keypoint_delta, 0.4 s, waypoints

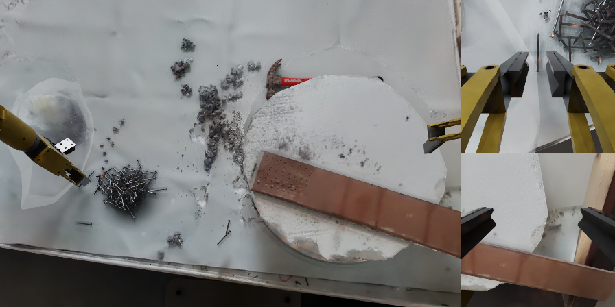R 416 731 284, -1 100 0, 100 1 -7, 91. L -431 858 287, 0 100 1, 76 1 -66, 21. Camera 896, -5 93 37, 100 6 0

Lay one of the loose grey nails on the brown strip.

R500500500 L499523498503499494497500501
